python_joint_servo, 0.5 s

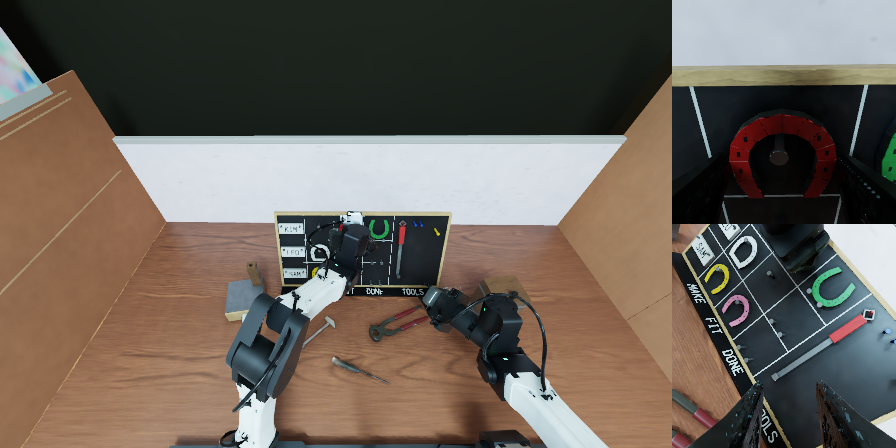R joints 4 59 25 17 -32 -49, 323 -144 220, 78 57 -26, 58 -52 62, 33. L joints -30 112 78 11 -26 -10, 528 46 224, 94 0 -33, -1 -100 -2, 61. Camera -44 65 849, 69 3 -72, 2 -100 -2
right.servo_j([0.078, 1.030, 0.436, 0.294, -0.557, -0.850])
right.gripper.move(0.033)
left.servo_j([-0.519, 1.951, 1.366, 0.191, -0.456, -0.170])
left.gripper.move(0.061)

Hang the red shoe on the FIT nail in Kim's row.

left.gripper.move(0.082)
